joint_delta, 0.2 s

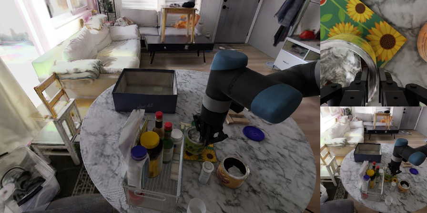R joints -191 -75 116 -130 -90 85, 521 39 94, -1 0 -100, -100 9 1, 9. Camera 349 394 518, 60 -51 -62, -63 -78 3

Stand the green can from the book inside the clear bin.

R509428493575500423491
